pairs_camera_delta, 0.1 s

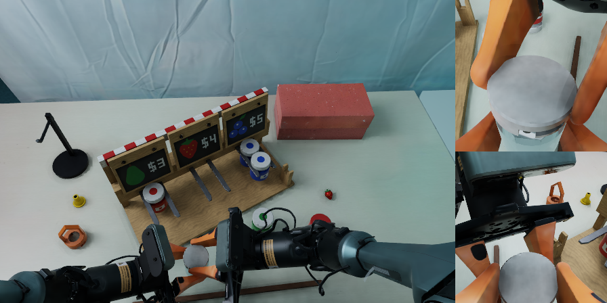R -54 188 604, -90 20 38, 6 -83 56, 45. L -61 215 640, 80 3 59, 37 75 -54, 46. Camera 746, 0 -60 -80

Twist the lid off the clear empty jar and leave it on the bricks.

R: position x=-1 y=-1 z=+2 rotation rx=-0.5 ry=-3.2 rz=-4.4 grip=-45 | L: position x=+0 y=+0 z=+0 rotation rx=-0.1 ry=-0.2 rz=+0.0 grip=-45
